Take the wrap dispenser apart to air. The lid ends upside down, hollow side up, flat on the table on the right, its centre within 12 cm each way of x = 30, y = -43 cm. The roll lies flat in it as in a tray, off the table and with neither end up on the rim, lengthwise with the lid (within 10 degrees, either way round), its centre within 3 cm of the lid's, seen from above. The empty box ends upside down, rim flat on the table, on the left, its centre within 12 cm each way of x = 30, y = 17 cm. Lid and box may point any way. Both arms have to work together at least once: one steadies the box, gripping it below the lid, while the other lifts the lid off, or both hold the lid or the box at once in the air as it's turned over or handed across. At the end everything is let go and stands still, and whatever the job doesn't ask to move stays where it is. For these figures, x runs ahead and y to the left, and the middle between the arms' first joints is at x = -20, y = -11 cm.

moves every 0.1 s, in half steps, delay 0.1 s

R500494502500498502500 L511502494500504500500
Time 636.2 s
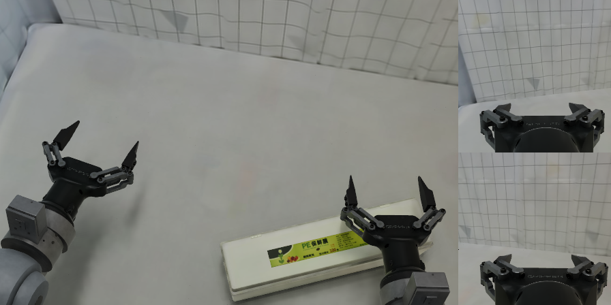C567 R559704331501527596600501499102e559678169 L453706350531530590594503467102e396675197

R499488504503496504500 L524502487498508500500
R502474508505494505500 L547506472496518503500
R502466510506492507500 L562504463496524503500e464484512
R504468509503492505500e528498506 L550504467496518503500
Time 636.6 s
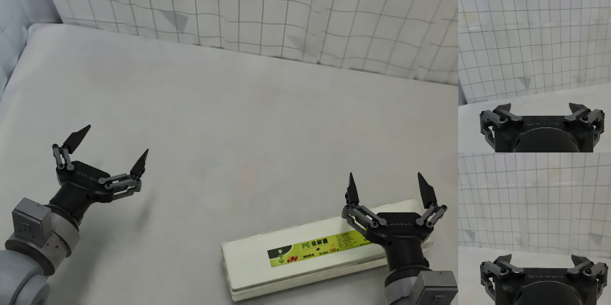C567 R559701332496525597600504503102e560678169 L459706347538531587591504459102e394674197

R502470508503492505500e528498506 L552506467496520501500
R500466510506492507500 L564506462496524501500
R502468510506492507500 L558506465496522503500
R502468510506492507500 L558504465496524503500
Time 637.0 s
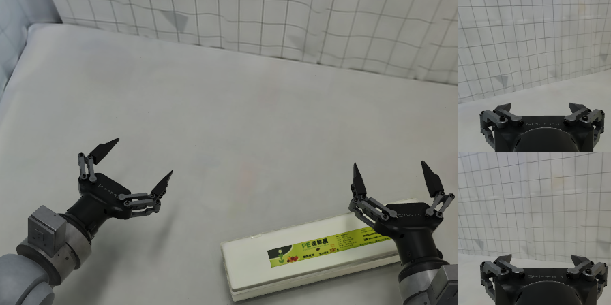C567 R558694333488521597599510510102e565678171 L471708339551535579583504445102e387672201

R502466510506490507500 L564504462498526502500
R502468510505492505500 L558504465498524502500
R504470509505492505500 L558504463498524500500
R502468510504490507500 L560506463498526502500
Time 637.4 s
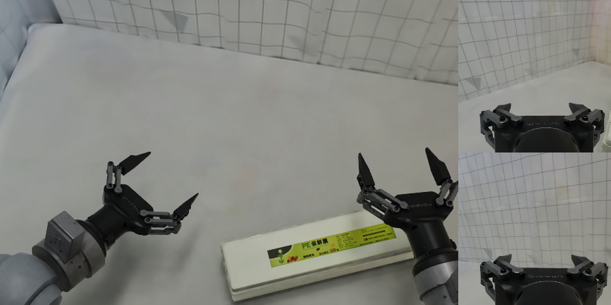C567 R558687335481517597597515517102e568678173 L483709332563537568572504431102e383672206

R506470509504492507500 L558508463498524502500
R504468509506494507500 L556508466498524502500
R502468510506492507500 L559508461498526502500
R502470510504492507500 L556508464498524502500
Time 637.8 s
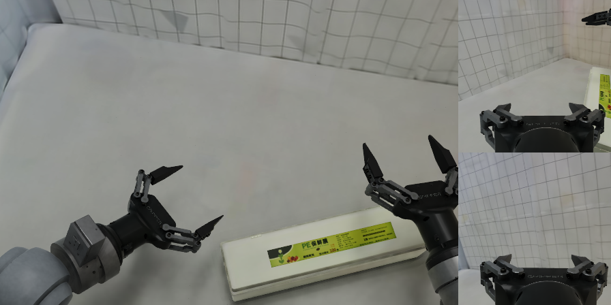C567 R558681337474512596595521523102e571679176 L495711324574539556559504419102e380674213

R504472509503492505500 L556508464496522503500
R502470510506492507500 L559510461496524503500
R504472509505492505500 L556508464498522502500
R504480507503496504500 L554512464497522505500
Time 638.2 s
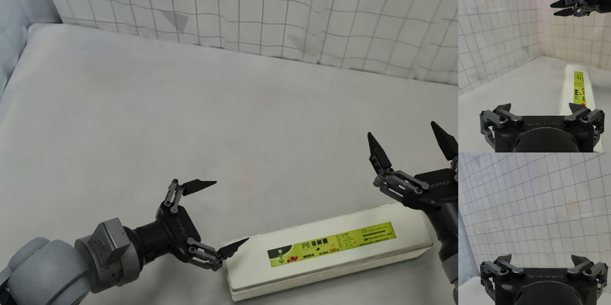C567 R558675338468508594592524530102e574680179 L506712316581541543546503411102e380677221

R503486505503498504500 L559512461497522505500
R501490504 L553510469499520504500
R502494502 L545510470497516505500
L538508478497512505500
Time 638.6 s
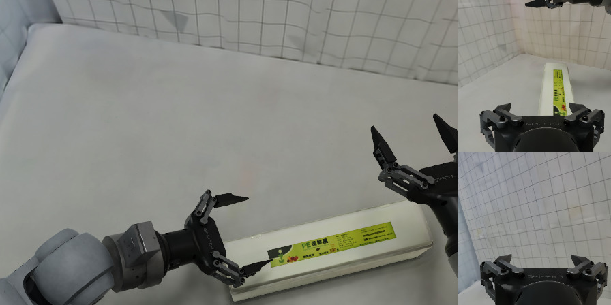C567 R558673339467506594592525531102e575681180 L515714310584544532534503406102e382681228

L534504479496512503500
L527504484496510503500
L520504490498508502500
L518502490498506500500e501504524
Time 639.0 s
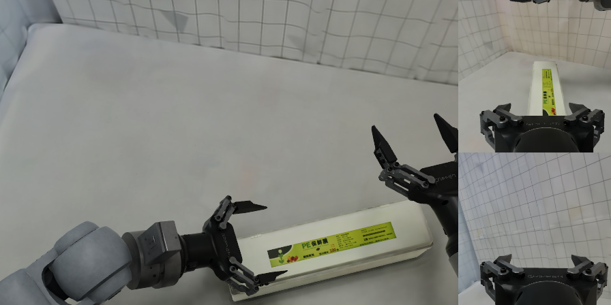C567 R558673339467506594592525531102e575681180 L522715306585547524526502404102e385684234

L514504491498504500500
L511504494498504502500
L511504494
L513500493498504502500
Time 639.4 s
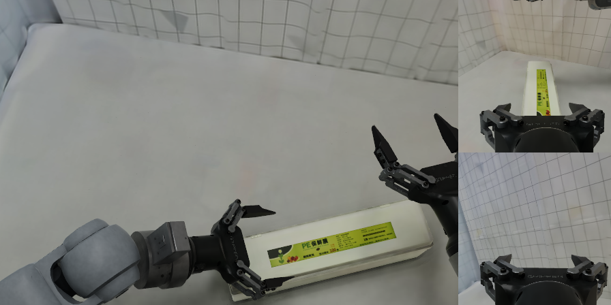C567 R558673339467506594592525531102e575681180 L524716305585548521524501403102e386685237

L511502494
L506498499
L504502497
hold
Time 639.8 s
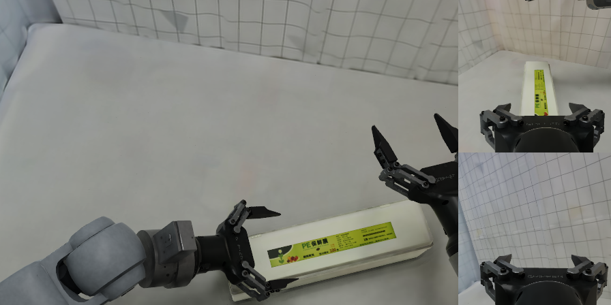C567 R558673339467506594592525531102e575681180 L526716304585549520523500403102e387686239

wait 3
L506508501500502502500
L511516502
L517530505499502504500
L522538506
L517532505499502504500
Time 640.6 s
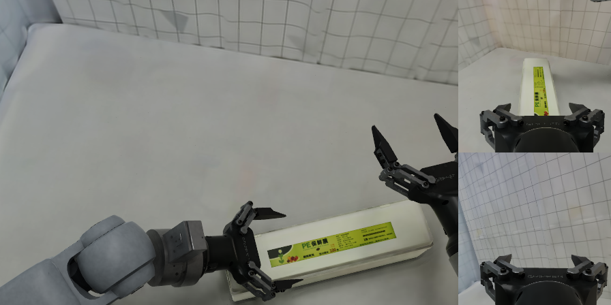C567 R558673339467506594592525531102e575681180 L529721305584551519521500402102e390688241

L513528503
L513522505
L513520501
L509516502
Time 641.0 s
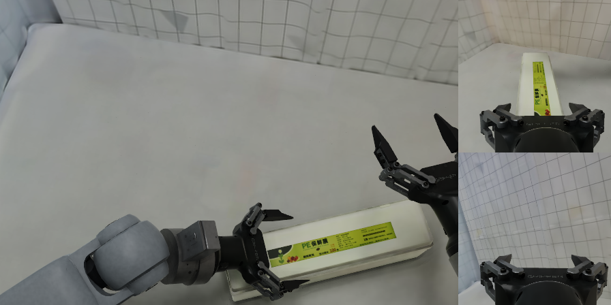C567 R558673339467506594592525531102e575681180 L532726305583552517520500402102e393690242

L505512503
L505510505
L508512507
L508512507e502502512
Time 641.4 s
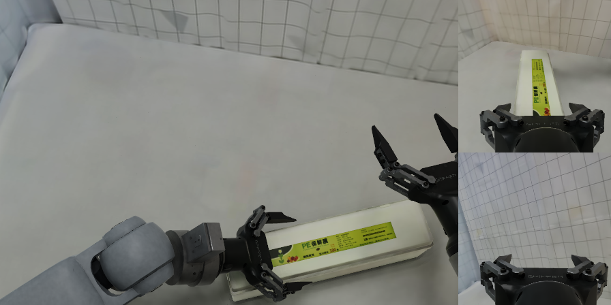C567 R558673339467506594592525531102e575681180 L533728305584552517520500402102e394690243

L503510505e500500512
L501506504
L501504504500498502460
L501500506500498502460
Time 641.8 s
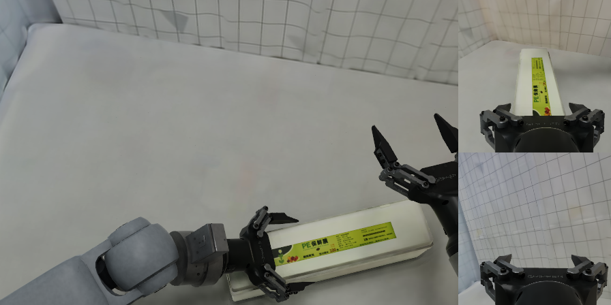C567 R558673339467506594592525531102e575681180 L534730305583553517520500402094e394690244

L501498504500500500460
L500498502502500500460
L500498502502500500460
L500498502500500500460
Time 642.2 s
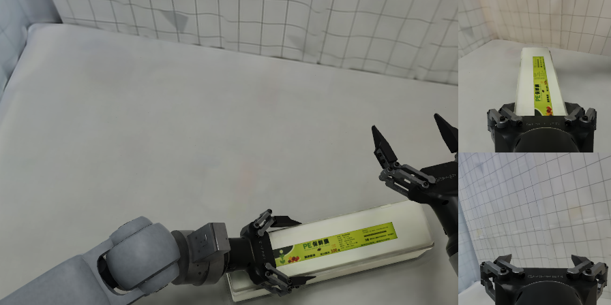C567 R558673339467506594592525531102e575681180 L534730305583553517520500402088e394691244

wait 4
L498492500
L498484500
R498500502500496502500 L493468508501498494490
R496500503501492504500 L488456513500496490490
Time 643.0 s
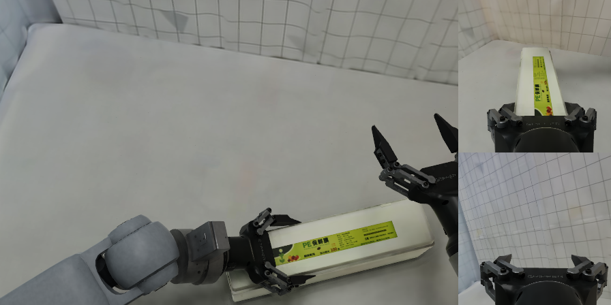C567 R558672339466506594591526532102e576681181 L533726306584552518521500402088e393690243

R493500508500486508500 L472460522496490482490
R488496511500482512500 L463462530494486473490
R481496516503480516500 L451476539494484471490
R473500518504478518500 L447482542493484469490
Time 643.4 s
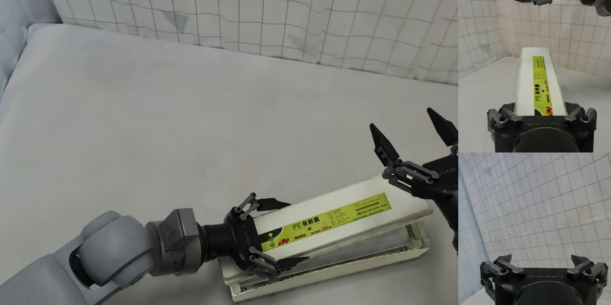C567 R556672340456502590586532541102e579682185 L528718312589539524528495404088e390688238

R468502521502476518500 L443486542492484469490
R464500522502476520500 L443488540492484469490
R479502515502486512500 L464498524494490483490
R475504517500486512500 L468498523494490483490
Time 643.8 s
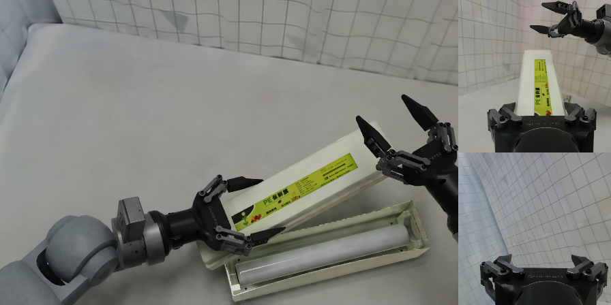C567 R549671344443494582573541554102e583685196 L517713321592519533536483408074e387685229

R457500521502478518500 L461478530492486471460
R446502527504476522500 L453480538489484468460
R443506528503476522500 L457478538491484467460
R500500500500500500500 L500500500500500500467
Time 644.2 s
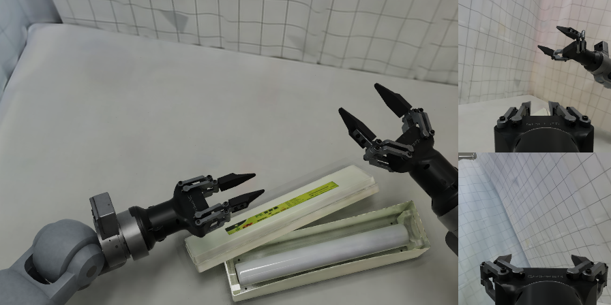C567 R539671348432483571557549566102e583688204 L510705329591498542540470413016e389685225

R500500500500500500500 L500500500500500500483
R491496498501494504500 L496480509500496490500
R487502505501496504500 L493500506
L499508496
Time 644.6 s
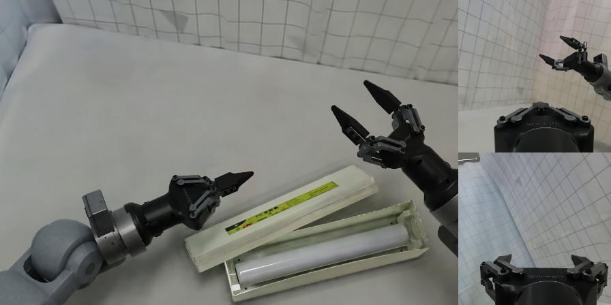C567 R539671348432484572557549565102e583688206 L510704330590498543540470414000e390686225

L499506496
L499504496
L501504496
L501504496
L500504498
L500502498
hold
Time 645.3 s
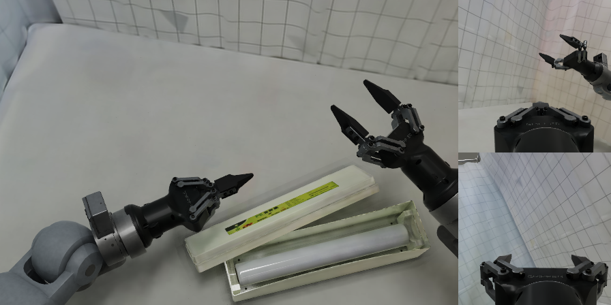C567 R539671348432484572557549566102e583689206 L510705329590498543540470414000e390686224

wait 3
L504506499496502503540
L508512500493504504540
L515520503486506503540
L522530506480508504540
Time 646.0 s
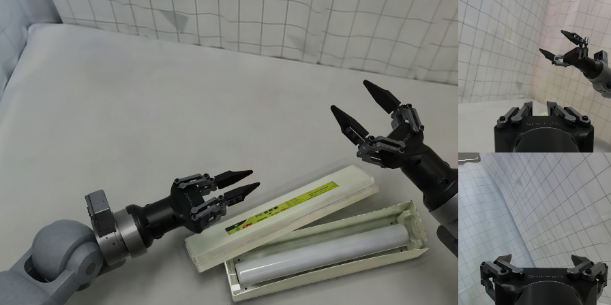C567 R539671348432483572557549566102e583689206 L511707329591501541539466414032e390686226

L525538503477510507540
L523532503479510506540
L515524505484508503532
L513520505488506502519
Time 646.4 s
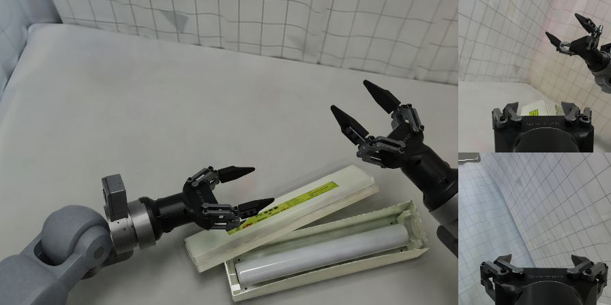C567 R539671348432483572557549566102e583689206 L515714329593511534535455418083e392688231

L513520503488504502508
L513514501490504502500
L509512502492504502500
L509512504492502502500
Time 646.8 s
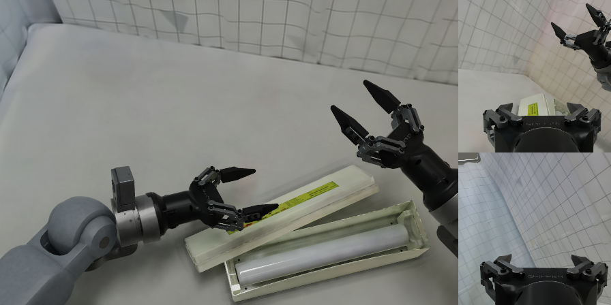C567 R539671348432483572557549566102e583689206 L518718329594515529533448421096e393689235

L509512504492502502500
L509512504492502502500
L505510505
L503504504
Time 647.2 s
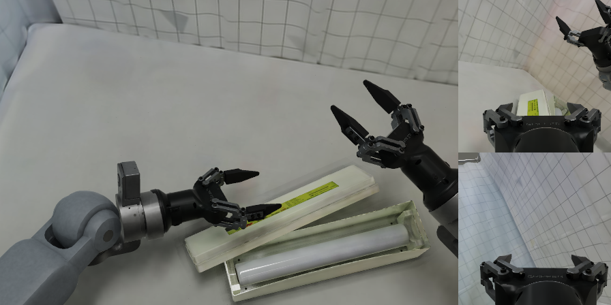C567 R539671348432483572557549566102e583689206 L519720329595518527532445423096e394690237

L503502504
L501500504
L501500504
L501500504
L501500504
L501500504
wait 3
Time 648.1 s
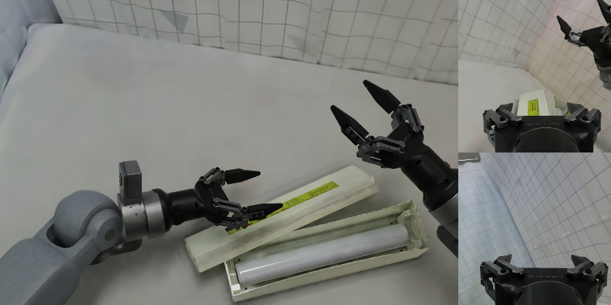C567 R539671348432483572557549566102e583689206 L519720329595518527532445423096e396691239

hold
L505510503496502503500e506504511
L516530507485506505500e522512526
L526548509471512508500e540520543
L534550505465514507500e552524553
L533540503468512505500e549518549
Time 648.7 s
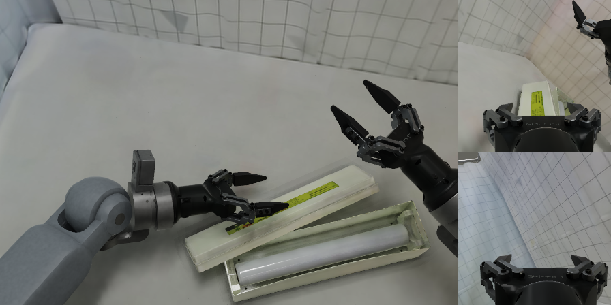C567 R539671348432483572557549566102e583689206 L524728331595527517531434432096e401693244

L524524499478510503500e534512536
L510510500490506502500e514504518
hold
L499498496
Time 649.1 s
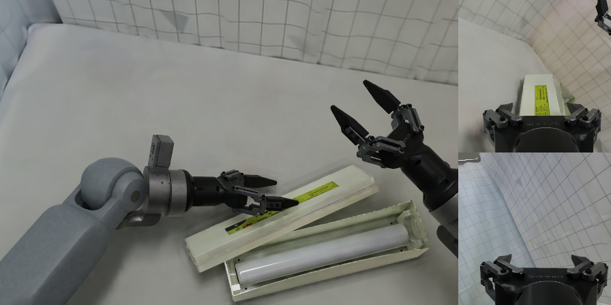C567 R539671348432483572557549566102e583689206 L527731331595530510530428437096e406695250

L499498496
L499498496
hold
hold
hold
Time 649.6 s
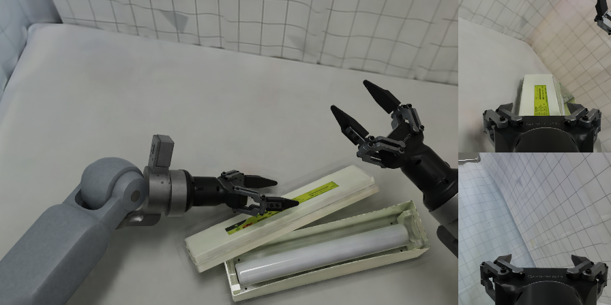C567 R539671348432483572557549566102e583689206 L527731331595530510529428437096e406695250

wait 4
L505506497498500500500
L511510494496502501500
L518516488494504501500e487494527
L520516490494504501500e481490537
L515520493497504505500
L513516495
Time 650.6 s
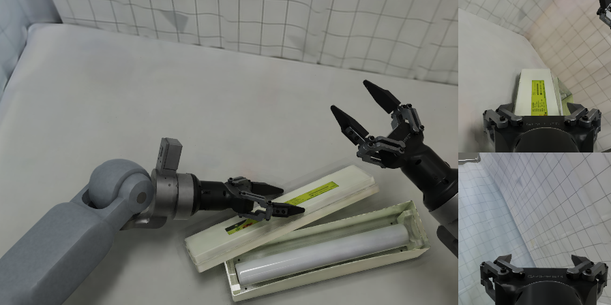C567 R539671348432483572557549566102e583689206 L531734327595531505527425439096e404694254

L510512498
L510512498498500502500e480488531
L512512498e474484540
L506516499
